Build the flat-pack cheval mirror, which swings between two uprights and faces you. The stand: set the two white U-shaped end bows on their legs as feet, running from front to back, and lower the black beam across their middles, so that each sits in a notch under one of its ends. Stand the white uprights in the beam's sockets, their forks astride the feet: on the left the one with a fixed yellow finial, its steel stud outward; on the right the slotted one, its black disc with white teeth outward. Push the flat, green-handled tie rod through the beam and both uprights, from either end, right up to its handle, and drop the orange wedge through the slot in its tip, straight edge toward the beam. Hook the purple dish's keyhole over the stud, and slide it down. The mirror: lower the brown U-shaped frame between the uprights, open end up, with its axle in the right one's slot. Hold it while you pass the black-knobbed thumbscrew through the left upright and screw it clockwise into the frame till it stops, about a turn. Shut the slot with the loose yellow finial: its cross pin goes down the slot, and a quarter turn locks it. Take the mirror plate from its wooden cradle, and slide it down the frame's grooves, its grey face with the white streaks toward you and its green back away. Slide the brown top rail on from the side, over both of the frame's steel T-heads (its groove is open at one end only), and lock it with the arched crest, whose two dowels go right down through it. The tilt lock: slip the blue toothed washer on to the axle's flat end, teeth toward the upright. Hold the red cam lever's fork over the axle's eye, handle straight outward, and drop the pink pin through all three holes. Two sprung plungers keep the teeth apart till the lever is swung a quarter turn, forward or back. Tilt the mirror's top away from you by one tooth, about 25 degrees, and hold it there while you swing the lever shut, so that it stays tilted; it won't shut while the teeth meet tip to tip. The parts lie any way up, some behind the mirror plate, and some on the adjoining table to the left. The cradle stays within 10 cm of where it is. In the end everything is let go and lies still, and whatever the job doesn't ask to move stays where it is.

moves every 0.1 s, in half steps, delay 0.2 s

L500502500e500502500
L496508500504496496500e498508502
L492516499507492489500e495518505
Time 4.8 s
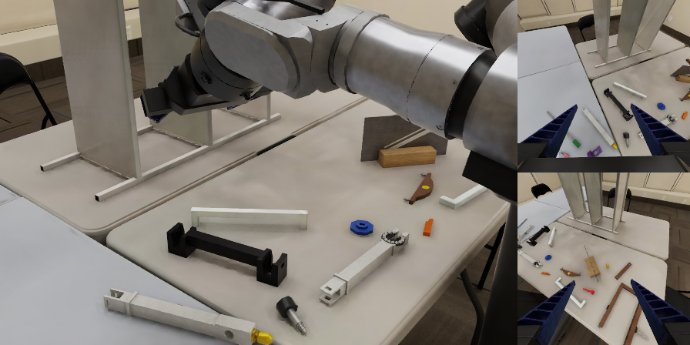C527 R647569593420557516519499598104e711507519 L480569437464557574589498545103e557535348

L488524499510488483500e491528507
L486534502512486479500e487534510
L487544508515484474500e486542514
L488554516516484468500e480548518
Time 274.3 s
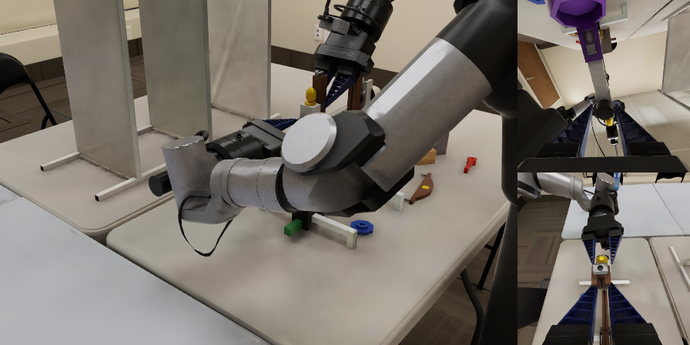C527 R531593506452567443423500564020e626533563 L524600498564505577425482563044e526575408

L491496495
L491496491
L491498491
L491498493
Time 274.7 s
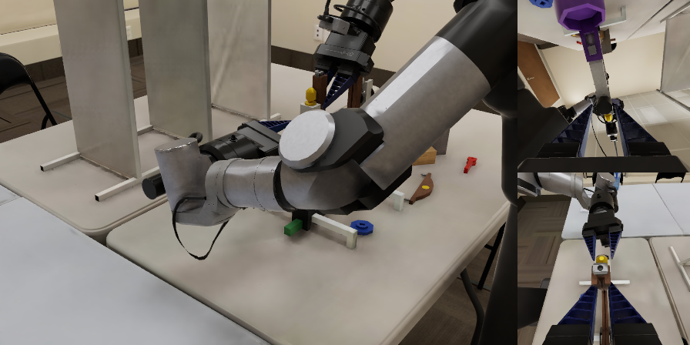C527 R531593506452567443423500564020e626533563 L522600496564505577425482563044e525574408

L491496493
L491496493
L493496495
L496496498
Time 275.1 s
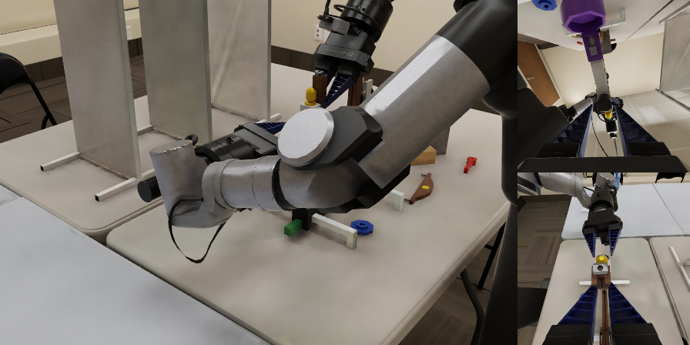C527 R531593506452567443423500564020e626533563 L520600494564505577425482563044e524574408

L496496500e492490501
L498496500e492490501
hold
hold
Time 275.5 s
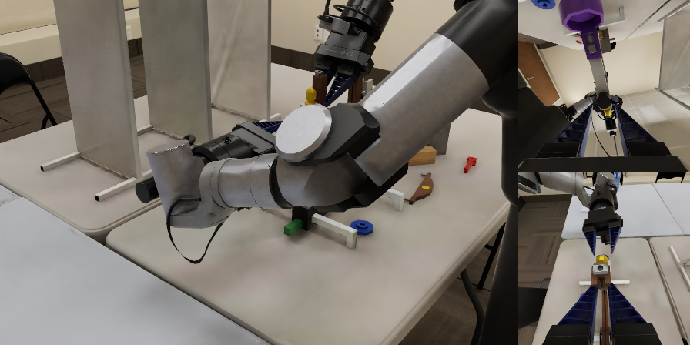C527 R531593506452567443423500564020e626533563 L520599493563505577424482563044e524573408

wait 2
R500500500500500500514
R500500500500500500512
R500500500500500500509
R502504502
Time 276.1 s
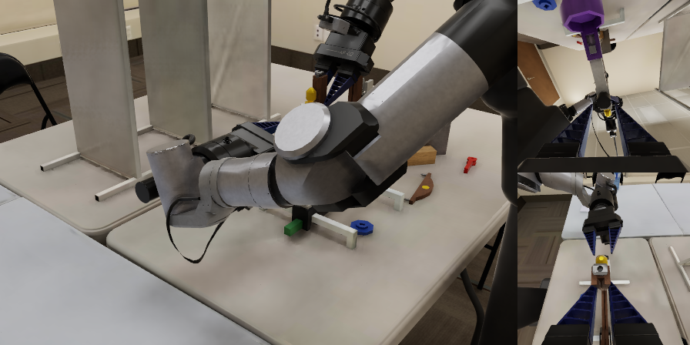C527 R531593506452567443423500564026e626533563 L520599493563505577425482563044e523572407

hold
hold
R512490513
R521476524
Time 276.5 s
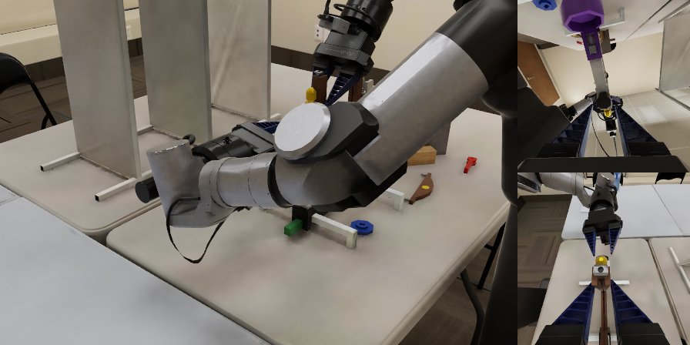C527 R530593506452567443423499564030e627533563 L520599493563505577425482563044e523572407

R523468527
R523468525
R514482514
R504496504
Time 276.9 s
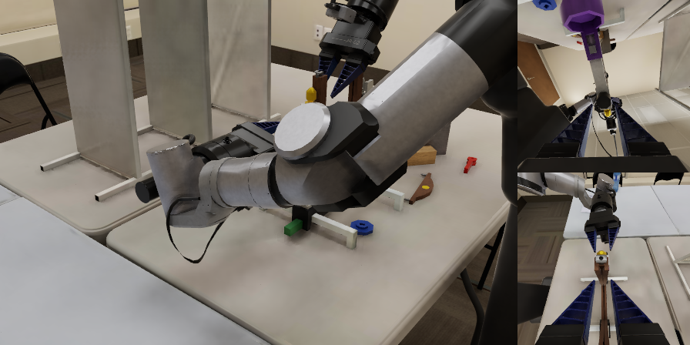C527 R534589510452567443423500564030e630531564 L520599493563505577425482563044e523572407

hold
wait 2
R502466500
R500428500
R494406503
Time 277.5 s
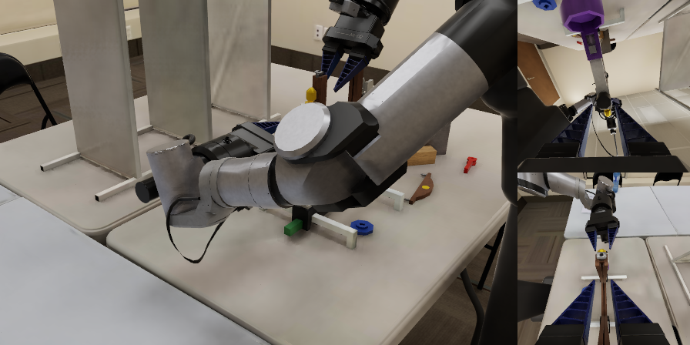C527 R536585512452567443423500564030e632529565 L520599493563505577425482563044e523572407

R496410502
R496410504
R496410502
R495446505
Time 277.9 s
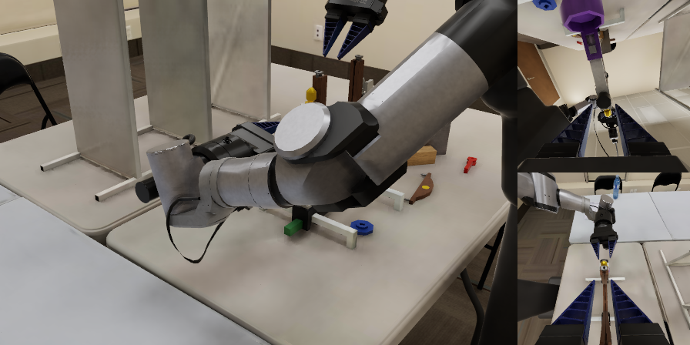C527 R536568511453567443423501564030e632522564 L520599493563505577425482563044e523572407

R495482505
hold
hold
hold
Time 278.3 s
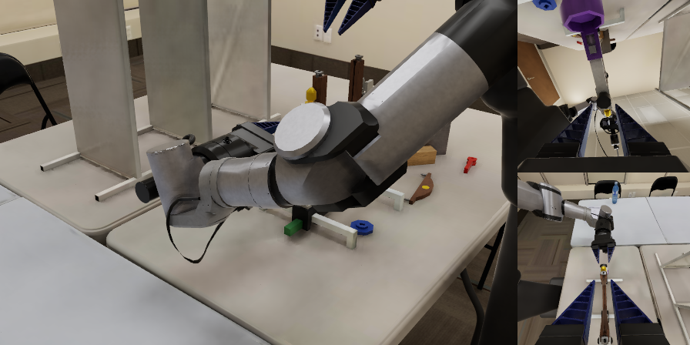C527 R536559512452567443423500564030e632518564 L520599493563505577425482563044e523572407

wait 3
R499504508500504500500e504502502
R495520529497514494500e508512503
R493540559497526490500e515524506
R492560590494540485500e521534508
R499580613491552479500e529544509
R512600634493560477500e535550508
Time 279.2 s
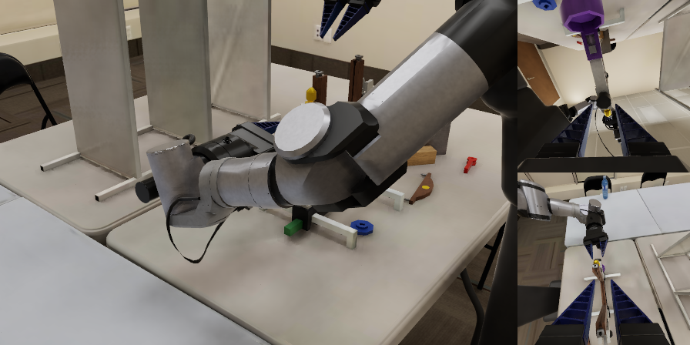C527 R534565521448569449433505574030e634521565 L520599493563505577425482563044e523572407

R532616649493566473500e543554507
R555628661493572471500e549554502
R580638664495576470500e554554500
R606642661496578470500e558552495
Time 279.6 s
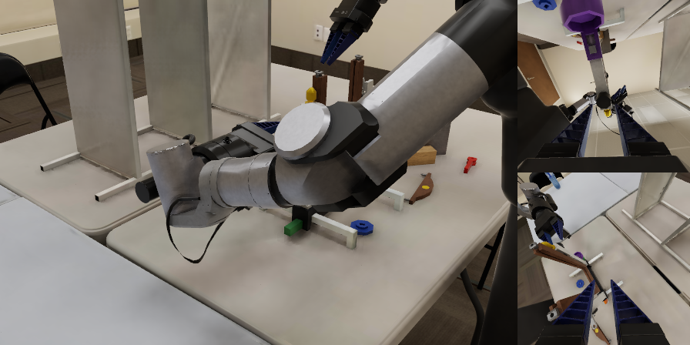C527 R539587550443577471476518595030e641531566 L520599493563505577425482563044e523572407

R627638652498576470500e558548493
R643628640500574470500e555540489
R655616623503570471500e555534487
R659600602505562475500e553528486
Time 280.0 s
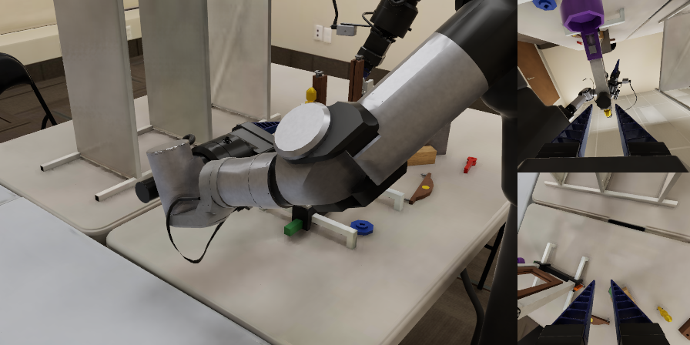C527 R562616583454589500536519591030e653541565 L520599493563505577425482563044e523572407

R649580583505552477500e547522486
R626560564506542481500e537516488
R598540545507532487500e529512491
R559524525505518491500e519506494
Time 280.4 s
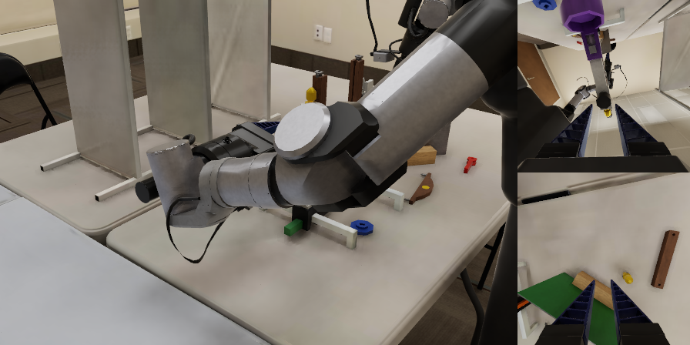C527 R593635603475595519574506567030e662547563 L520599493563505577425482563044e523572407

R521508510502506498500e506502497
R504500502
hold
hold
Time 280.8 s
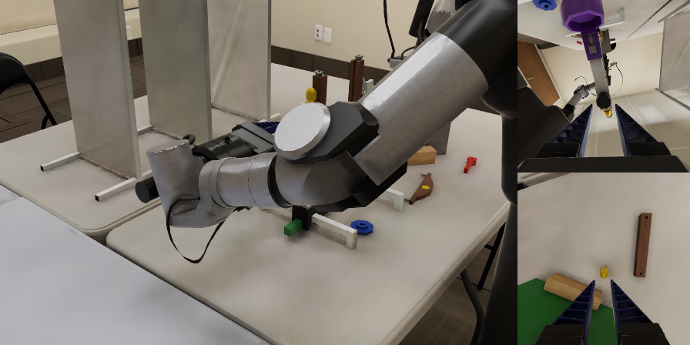C527 R604640608482595524581500558030e665548561 L520599493563505577425482563044e523572407

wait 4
R498508502500496500505
R498514504500492500505
R500518504500492500500
R500518504500494500500
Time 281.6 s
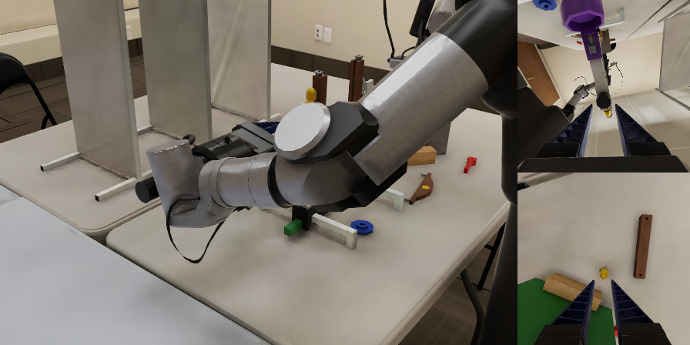C527 R603640608481595524580500560032e665548561 L520599493563505577425482563044e523572407

R502516502500494498500
R502514502500494498500
R500508502
R498508502
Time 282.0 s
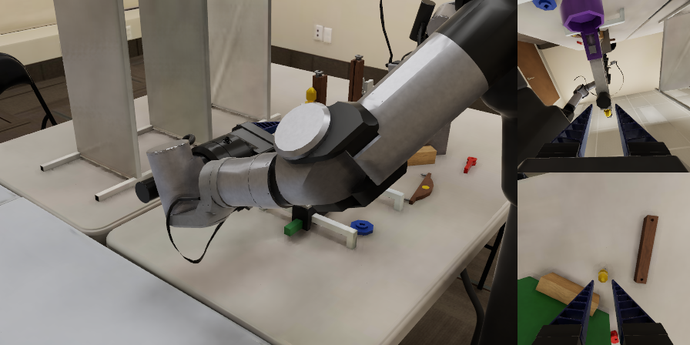C527 R603643609480595523577500564035e665550561 L520599493563505577425482563044e523572407

R498510502
R498510502
R498508502
R498508502
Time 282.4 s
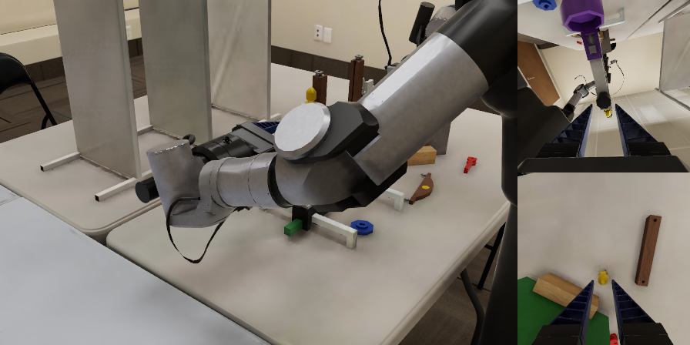C527 R603645609480595523576500565035e664551561 L520599493563505577425482563044e523572407

R498508502
R500506502
R500506502
R500508504
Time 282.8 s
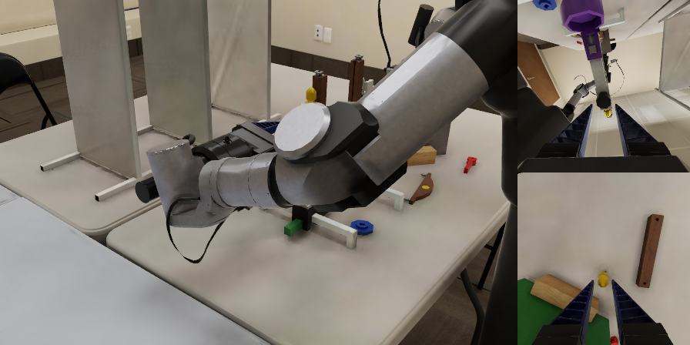C527 R603646609480595523576500565035e663552561 L520599493563505577425482563044e523572407

R498510502
R498508502
R498508502
R498508504
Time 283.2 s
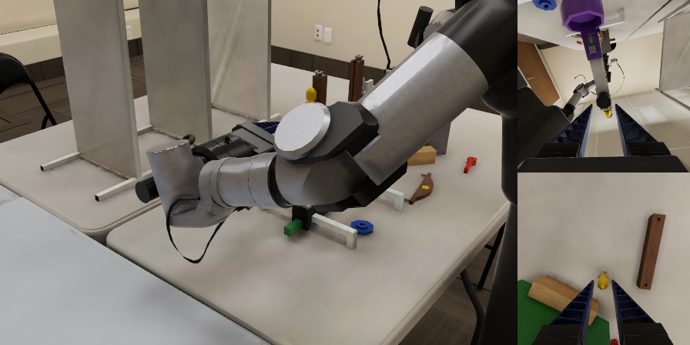C527 R603647610480595523576500565035e662553560 L520599493563505577425482563044e523572407

R498508502
R500504502500500500465
R500502502500500500465
R500502502500500500480
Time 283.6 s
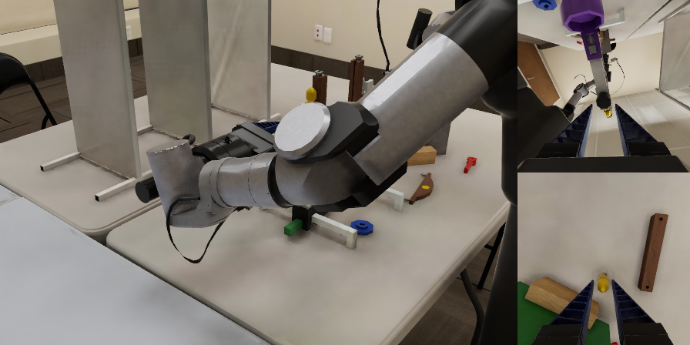C527 R602649610480595523576500565028e661553560 L520599493563505577425482563044e523572407

R500502500500500500483
R500502500500500500483
R500502500500500500483
hold
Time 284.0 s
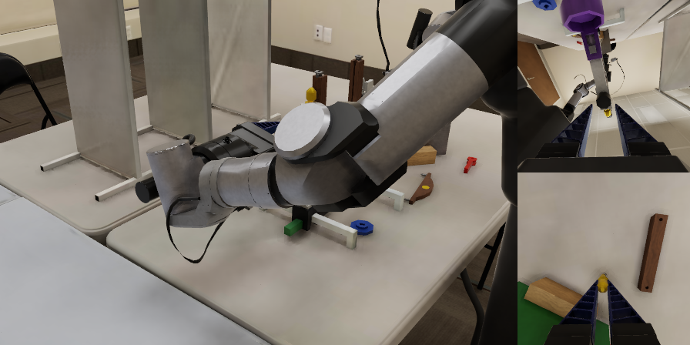C527 R602649610480595523576500565018e661554560 L520599493563505577425482563044e524573407

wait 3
L502508498503500506500e502502500
L509528491504500518500e507506487
L522552483505500530500e516512466
L531568472509500541500e524516449
L538574467512502551500e529516440
L540572463513506555500e533512438
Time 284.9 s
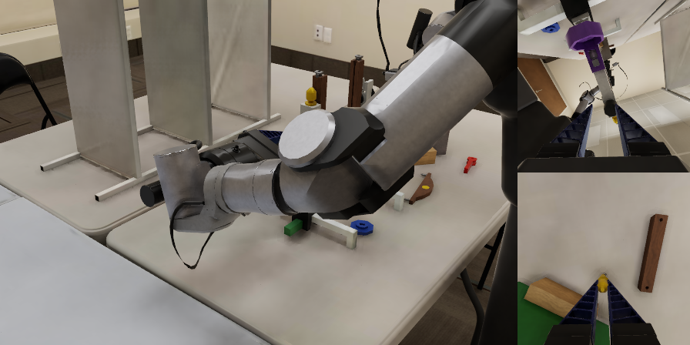C527 R602649610480595523576500565018e661554560 L522606491562513578429466562044e525574403

L540564463512508553500e533508440
L534552468514508549500e530504446
L531538472510508537500e525502457
L520522482507504521500e517500474
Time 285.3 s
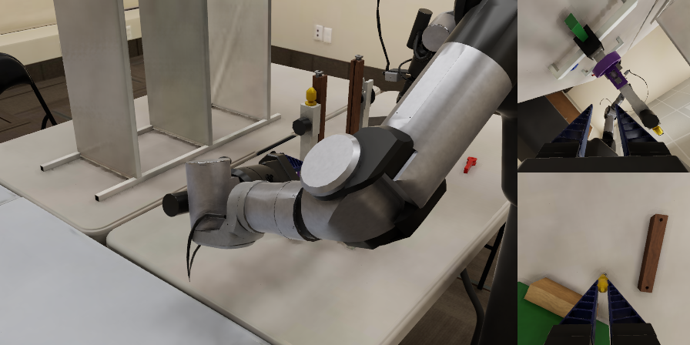C527 R602649610480595523576500565018e661554560 L529620485557528577449438560044e531576392

L507508493503502508500e509500489
L502504498
hold
hold
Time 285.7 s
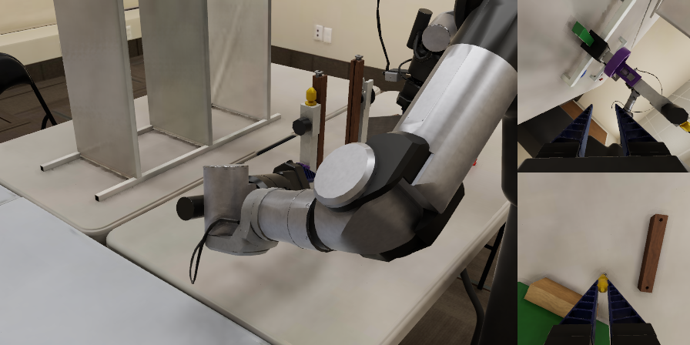C527 R602649610480595523576500565018e661554560 L533625481554534577464427558044e534576386

hold
L504502502502500502500e506502497
L519506506507502507500e513508494
L540510511514504514500e527516489
L559510519521506522500e539522485
L570504526529506527500e548526484
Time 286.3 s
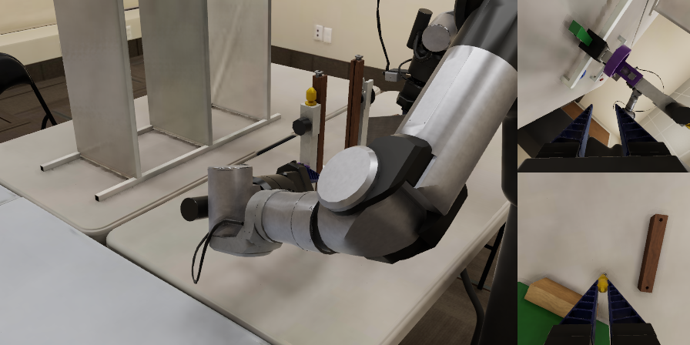C527 R602649610480595523576500565018e661554560 L536626483554533578468423555044e536578386

L576496531534506532500e558528483
L578486533538502536500e568528480
L575470538543498541500e576526479
L567460538544494545500e582522478
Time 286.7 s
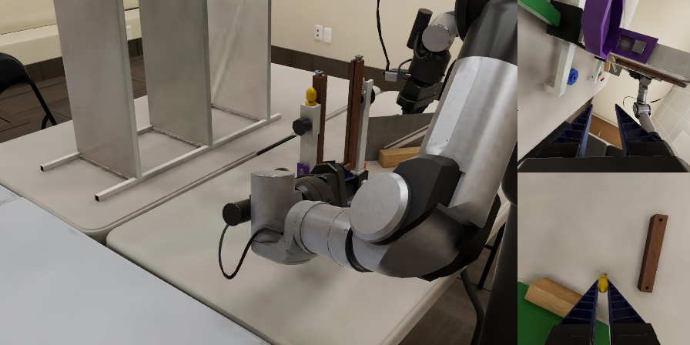C527 R602649610480595523576500565018e661554560 L550626489550527582490407537044e547583383

L551442540544488547500e584516482
L534432536540484548500e586510482
L520424532538480550500e585506484
L503420526534476548500e581500486
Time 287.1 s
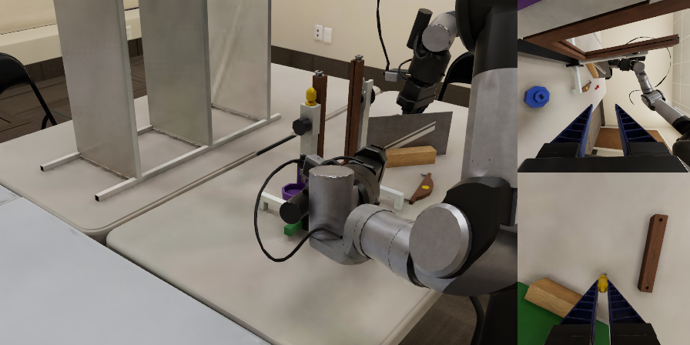C527 R602649610480595523576500565018e661554560 L562617497537515592524403506044e563587379

L492422517529474543500e573496489
L483426510525474539500e566494492
L482440504516478532500e554492496
L484454500511482525500e540494497
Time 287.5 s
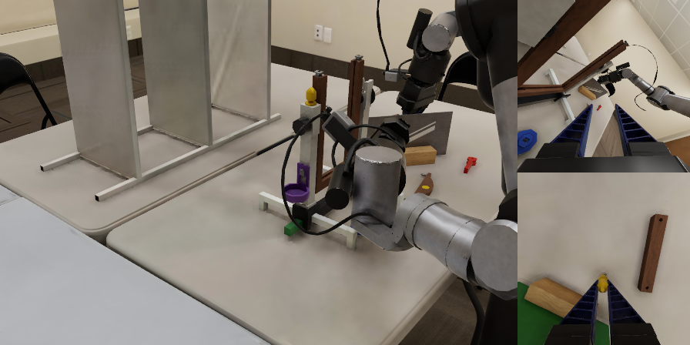C527 R602649610480595523576500565018e661554560 L562601502518502598557418491044e579587377

L488472497508488513500e524496497
L496490498e508498499
hold
hold
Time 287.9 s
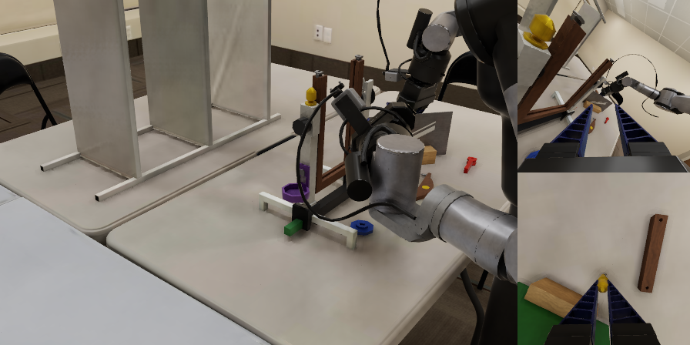C527 R602649610480595523576500565018e661554560 L559593503507497600570429493044e586586377

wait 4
R500476498
R500450498
R498436502
R496436500
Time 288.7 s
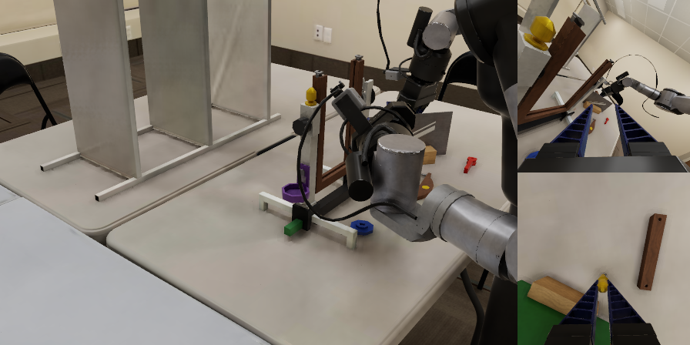C527 R603646610480595523576500565018e662552561 L559593503506496600570429493044e586586377

R498462500
R498486500
hold
hold
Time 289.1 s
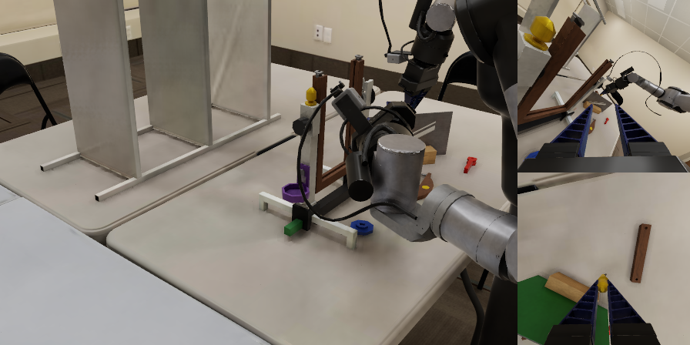C527 R602637610480595523576500565018e665547562 L559593503506496600570429493044e586586376

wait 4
R493496507502498502490e496500500
R471488528513496505490e490496503
R442472551525492511490e483490506
R413454565534484518490e477486509
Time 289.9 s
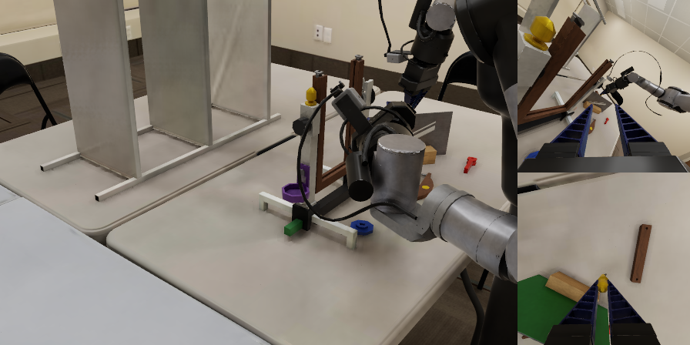C527 R602636610480595523575500566018e665547562 L559593503506496600570429493044e586586376

R388434572543476521490e471480509
R367410568547470525490e465476512
R349392550548464529490e463472510
R342378525548458531490e463468510
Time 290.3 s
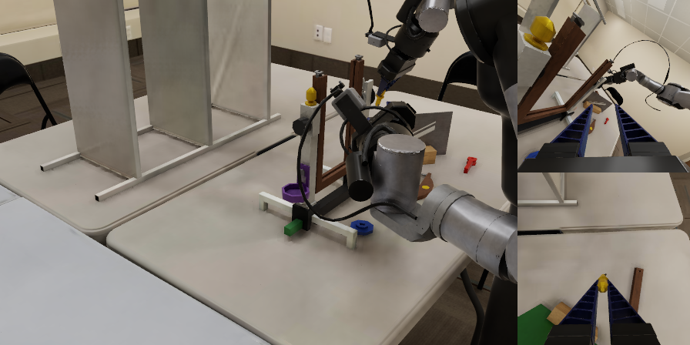C527 R581624625462581545566490574018e659543564 L559593503506496600570429493044e586586376

R342374496546450529490e465464508
R351376463541446525490e466462506
R368386443537446522490e468462506
R390406424530446517490e472464503
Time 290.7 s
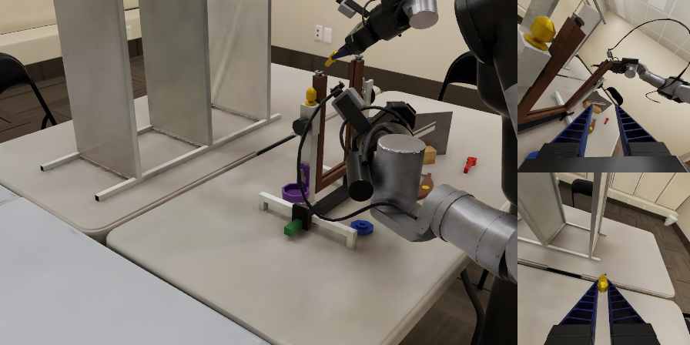C527 R548599628431552550543474587018e652536566 L559593503506496600570429493044e586586376

R416428419525452511490e478468501
R439446429521460506490e482474500
R461466438514468502490e486478500
R480480464508480501490e494488499
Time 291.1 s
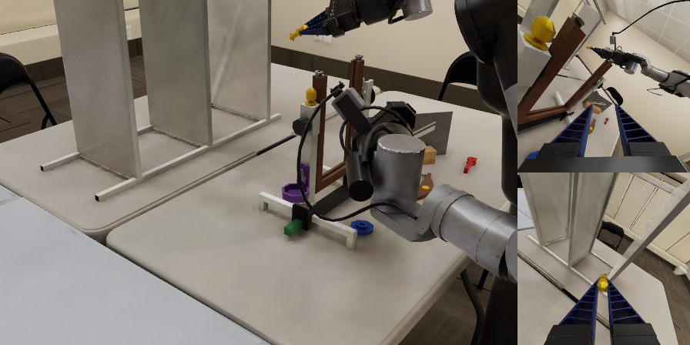C527 R527581613411534529514459590018e647530567 L559593503506496600570429493044e586586376

R492494487502492500490e498494500
R498496500
hold
hold
